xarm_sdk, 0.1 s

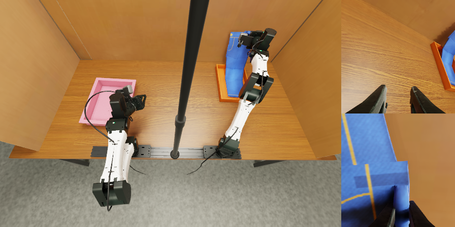R 683 -459 304, 99 -4 -11, 11 0 99, 12. L 248 193 216, 83 -41 -37, -13 -79 59, 25. Camera -177 48 854, 46 -1 -89, 1 -100 2
right.set_servo_cartesian([682.6, -458.7, 303.6, 96.4, 0.3, 87.8])
right.set_gripper_position(105)
left.set_servo_cartesian([248.3, 193.2, 216.5, 121.9, -45.6, 39.8])
left.set_gripper_position(228)

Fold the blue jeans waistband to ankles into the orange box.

right.set_servo_cartesian([687.0, -453.2, 297.6, 96.8, -0.1, 88.3])
right.set_gripper_position(0)
left.set_servo_cartesian([248.1, 193.3, 216.4, 121.8, -45.7, 39.8])
left.set_gripper_position(232)
